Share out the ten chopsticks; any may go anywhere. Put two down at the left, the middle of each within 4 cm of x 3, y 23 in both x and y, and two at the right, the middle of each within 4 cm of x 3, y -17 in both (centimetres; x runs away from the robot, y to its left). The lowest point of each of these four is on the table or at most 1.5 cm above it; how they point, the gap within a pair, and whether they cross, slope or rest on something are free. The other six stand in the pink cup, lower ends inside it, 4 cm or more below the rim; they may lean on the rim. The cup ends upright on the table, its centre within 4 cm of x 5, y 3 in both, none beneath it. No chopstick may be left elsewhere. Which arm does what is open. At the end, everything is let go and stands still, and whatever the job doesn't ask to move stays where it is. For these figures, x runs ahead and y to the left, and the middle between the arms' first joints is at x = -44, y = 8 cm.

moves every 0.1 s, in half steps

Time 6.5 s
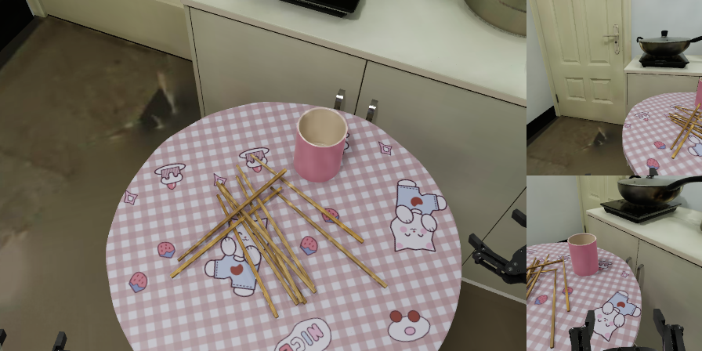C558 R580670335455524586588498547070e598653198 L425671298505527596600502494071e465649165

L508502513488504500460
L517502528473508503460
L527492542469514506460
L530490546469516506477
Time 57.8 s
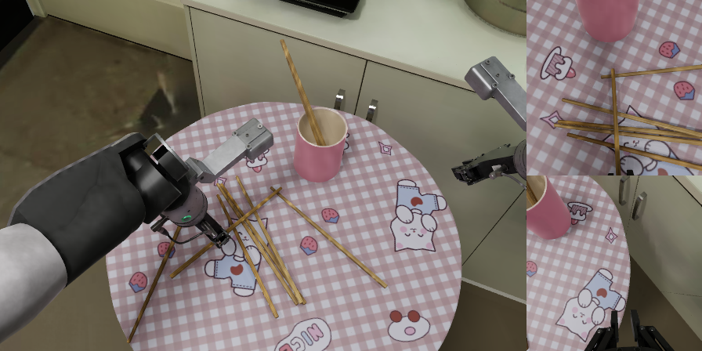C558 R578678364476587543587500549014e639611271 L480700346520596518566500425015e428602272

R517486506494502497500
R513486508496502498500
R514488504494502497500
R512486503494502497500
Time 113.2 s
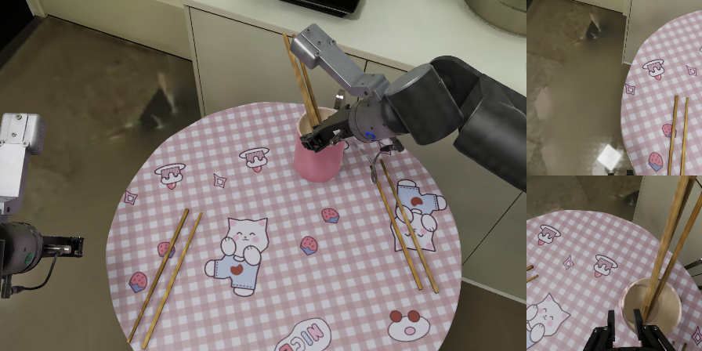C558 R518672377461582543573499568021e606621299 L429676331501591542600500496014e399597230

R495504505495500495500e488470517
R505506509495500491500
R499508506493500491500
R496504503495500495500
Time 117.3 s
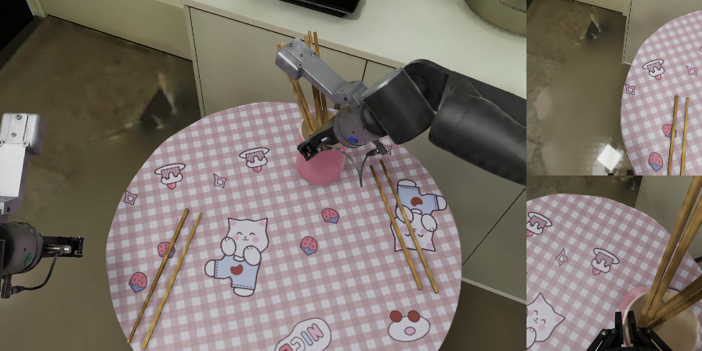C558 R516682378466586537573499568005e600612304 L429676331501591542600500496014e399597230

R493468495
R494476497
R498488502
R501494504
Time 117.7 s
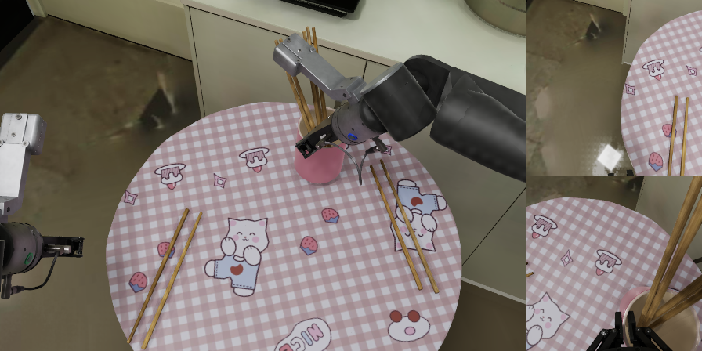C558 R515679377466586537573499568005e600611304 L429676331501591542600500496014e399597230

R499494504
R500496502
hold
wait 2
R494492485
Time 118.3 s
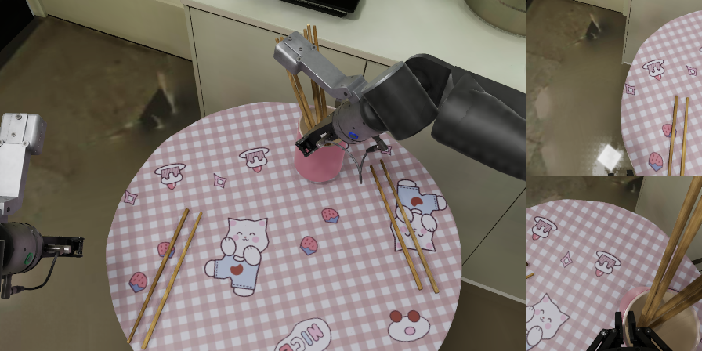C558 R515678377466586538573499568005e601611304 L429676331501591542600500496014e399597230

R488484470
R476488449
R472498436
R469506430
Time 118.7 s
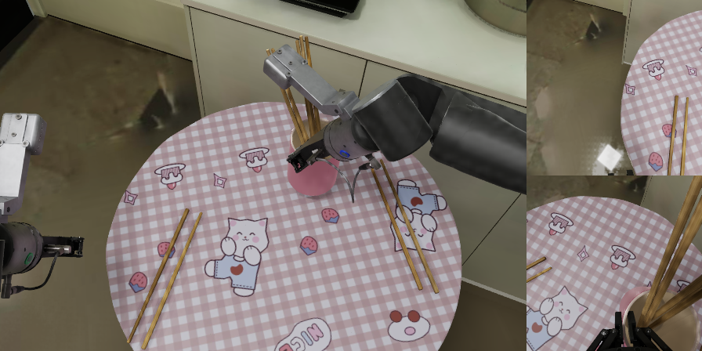C558 R511676367466586538574499568005e603613303 L429676331501591542600500496014e399597230

R469506430
R471504430e502504498
R469504428e500504498
R480502451
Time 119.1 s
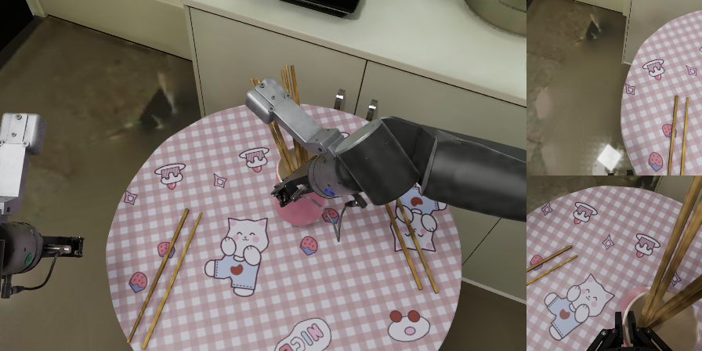C558 R506677354466586538574499568005e603614302 L429676331501591542600500496014e399597230

R481504455
R482506453
R476508449
R481506461
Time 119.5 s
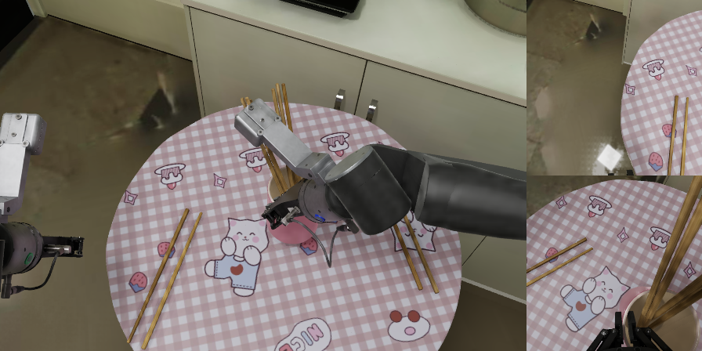C558 R502677346466586538574499568005e602616302 L429676331501591542600500496014e399597230

R487512472
R490518481
R492520483
R494516485
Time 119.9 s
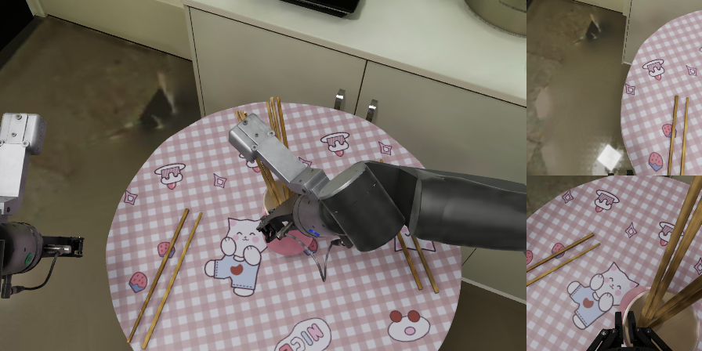C558 R501680343466586538573499568005e602617302 L429676331501591542600500496014e399597230

R496510487
R497512492
R497516494
R497518494
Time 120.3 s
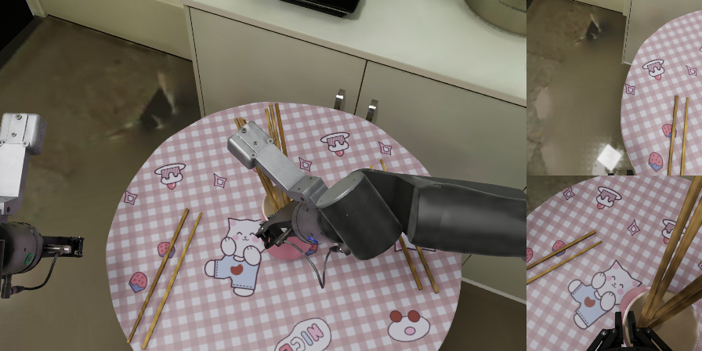C558 R500682342466586538573499568005e601618301 L429676331501591542600500496014e399597230

R497512496
R496506498
R498502498
hold
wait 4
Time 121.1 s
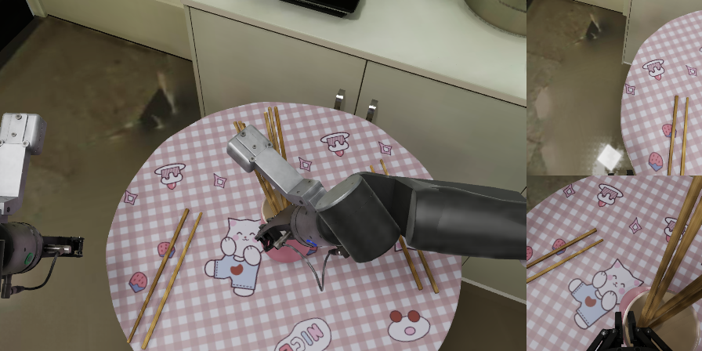C558 R500683342466586538573499568005e601619301 L429676331501591542600500496014e399597230

R500500500500500500515
R500498500500500500515
R502482496500500500512
R505466493
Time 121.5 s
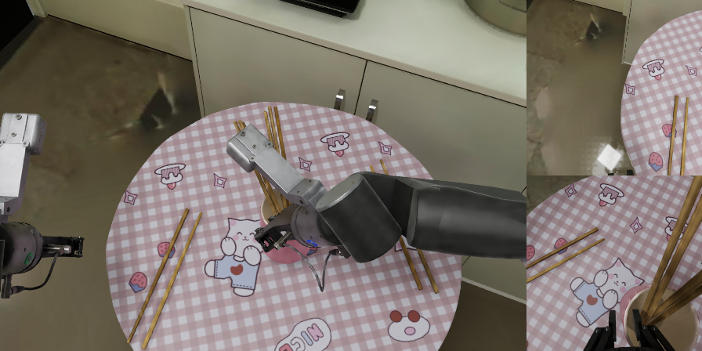C558 R500681341465586537573500568019e602618301 L429676331501591542600500496014e399597230

R531442498500504500500
R554426501498506498500
R566452516500508498500
R569484527502508500500
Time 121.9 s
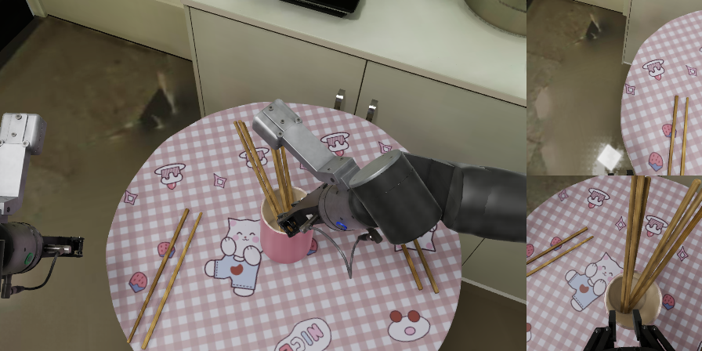C558 R510671342467587538576500565019e609613299 L429676331501591542600500496014e399597230

R576506524498506498500
R553504515
R552506517500506498500e531504478
R560510520498506500500e538504473
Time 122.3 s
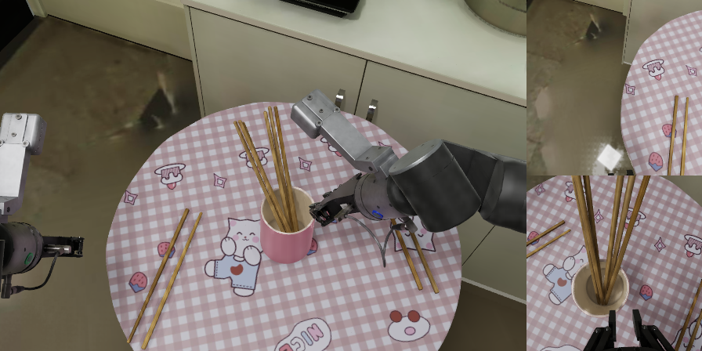C558 R520671345469587539577499563019e617612295 L429676331501591542600500496014e399597230

R574516521496508499500
R554510519498506498500
R554510517498506498500
R562510520498506498500
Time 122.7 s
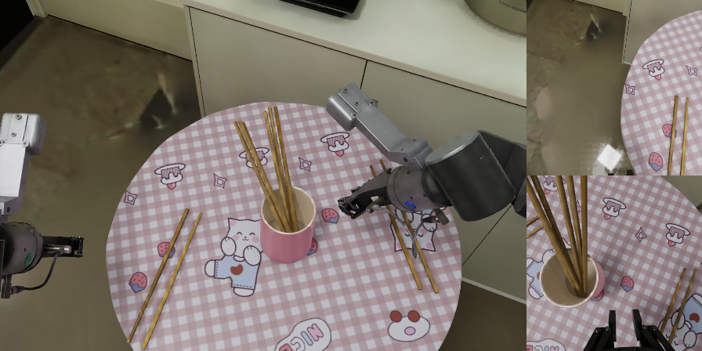C558 R533674349471588538580500560019e624611290 L429676331501591542600500496014e399597230

R577514526498508498500
R552510519498506498500
R554510517498506498500
R562510520498506500500
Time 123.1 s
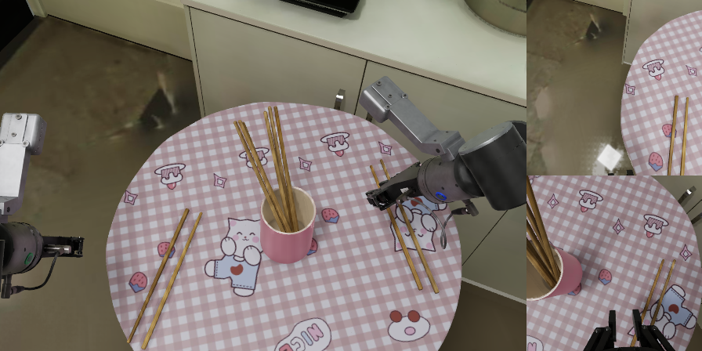C558 R544675353473588538582500558019e629610285 L429676331501591542600500496014e399597230

R579514526498510498500
R554510517498506498500
R553510515498506498500
R562512520498506500500
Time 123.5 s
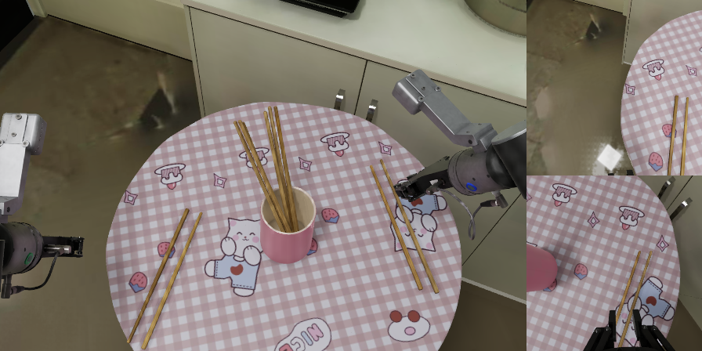C558 R555677357475589539584500555019e633608281 L429676331501591542600500496014e399597230

R578514524498508498500
R557510515498506498500
R555506515498506498500
R560504518496506498500
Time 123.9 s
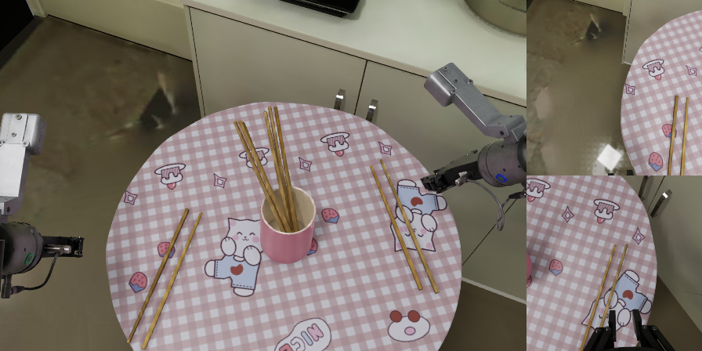C558 R565679360476589539585500552019e635606278 L429676331501591542600500496014e399597230

R566504518498508498500
R552500517500506500500
R531500510
R525494507
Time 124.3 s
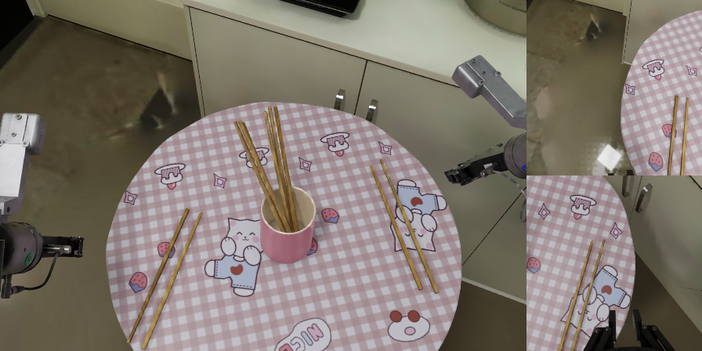C558 R575679363478589539587500549019e637605275 L429676331501591542600500496014e399597230

R524490505498502500500
R527490507
R521490507500504498500
R519490506
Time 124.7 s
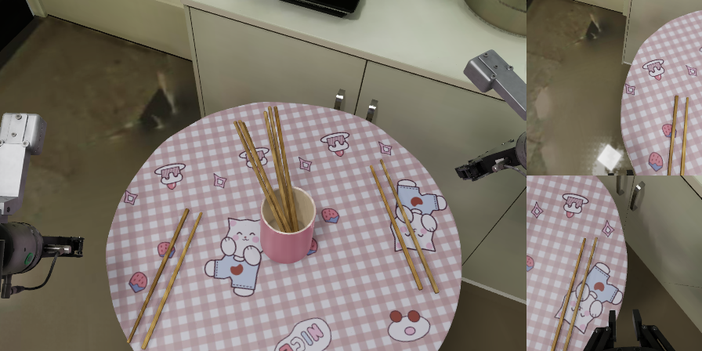C558 R579677364479590538588500548019e638604274 L429676331501591542600500496014e399597230

R515490506
R517492506
R518492504
R514494504
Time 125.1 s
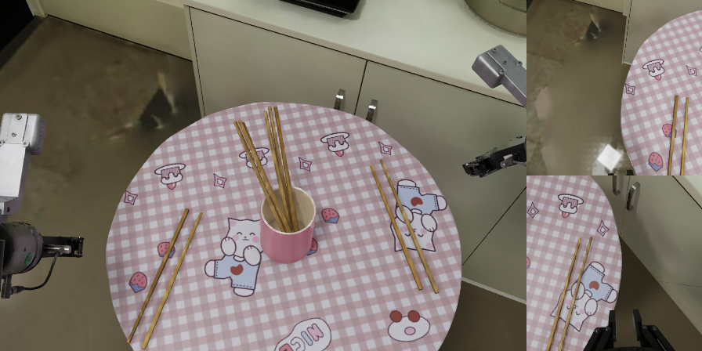C558 R582676365480590539588499548019e639604274 L429676331501591542600500496014e399597230

R508496503
R504498501
R504498501
hold
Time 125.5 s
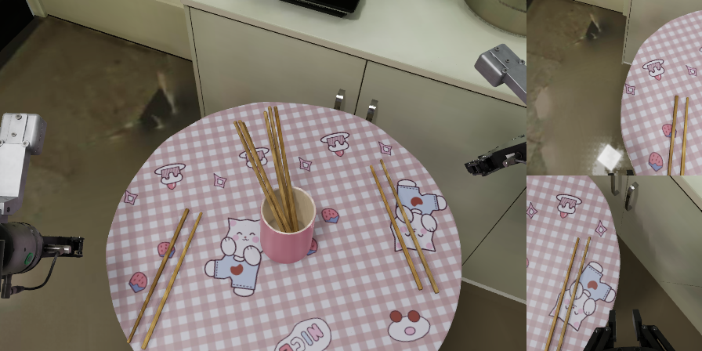C558 R582676365480590539588499548019e639603273 L429676331501591542600500496014e399597230

hold
hold
hold
hold
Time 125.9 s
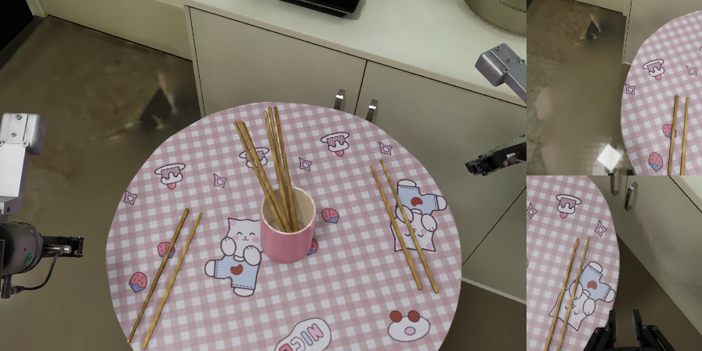C558 R582676365480590539588499547019e639603273 L429676331501591542600500496014e399597230

hold
hold
hold
hold
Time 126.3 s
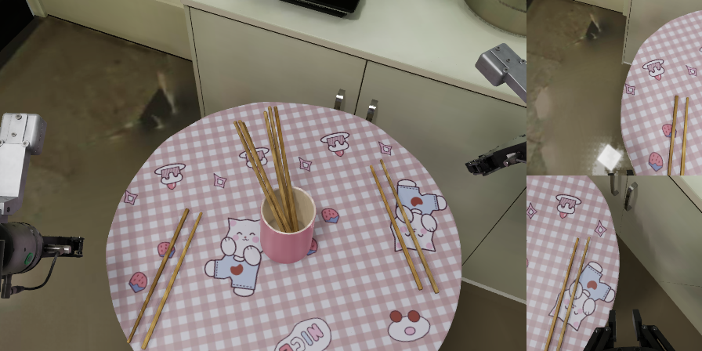C558 R582676365480590539588499547019e639603273 L429676331501591542600500496014e399597230

hold
hold
hold
hold
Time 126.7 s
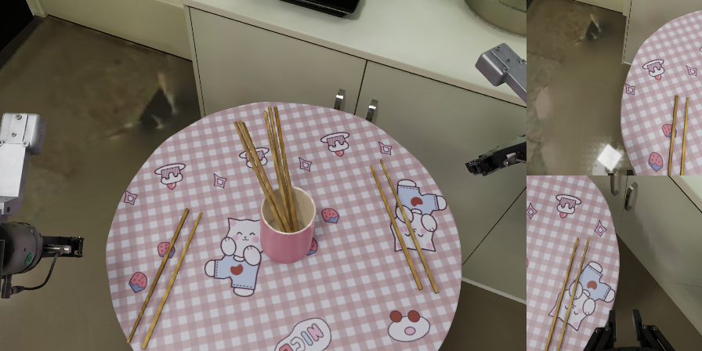C558 R582676365480590539588499547019e639603273 L429676331501591542600500496014e399597230

done
